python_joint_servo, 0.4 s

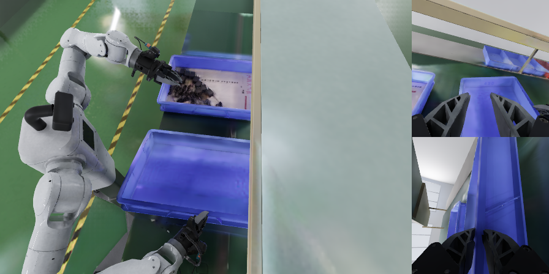R joints -142 -33 134 -114 137 37 -8, 397 -337 187, 76 51 -39, -17 -42 -89, 13. L joints -32 -7 2 -134 -140 29 32, 420 114 444, 75 -56 -35, -48 -83 29, 27. Camera 355 -491 1038, 14 49 -86, 96 -28 0
right.servo_j([-2.477, -0.580, 2.347, -1.985, 2.383, 0.654, -0.135])
right.gripper.move(0.013)
left.servo_j([-0.552, -0.114, 0.030, -2.333, -2.448, 0.510, 0.559])
left.gripper.move(0.027)

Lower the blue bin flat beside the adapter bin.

right.servo_j([-2.459, -0.580, 2.276, -1.920, 2.311, 0.662, -0.043])
right.gripper.move(0.000)
left.servo_j([-0.544, -0.084, 0.036, -2.327, -2.434, 0.517, 0.531])
left.gripper.move(0.028)
